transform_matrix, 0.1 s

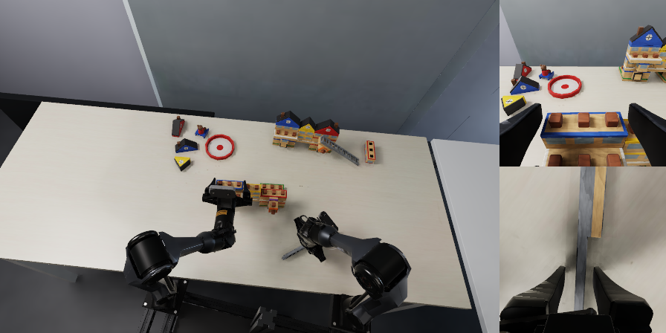R 210 -167 24, 14 -22 -97, -83 -55 1, 33. L 338 138 163, 97 4 -26, 4 -100 -1, 97. Camera -120 43 1056, 51 3 -86, 10 -99 3
right matrix: 0.533 -0.835 0.136 0.210 -0.806 -0.550 -0.219 -0.167 0.258 0.008 -0.966 0.024; gripper: 0.033
left matrix: 0.259 0.037 0.965 0.338 0.002 -0.999 0.038 0.138 0.966 -0.008 -0.258 0.163; gripper: 0.097

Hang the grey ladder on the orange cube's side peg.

right matrix: 0.541 -0.828 0.143 0.210 -0.798 -0.560 -0.221 -0.166 0.263 0.005 -0.965 0.017; gripper: 0.032
left matrix: 0.257 0.049 0.965 0.331 0.012 -0.999 0.047 0.139 0.966 -0.001 -0.257 0.171
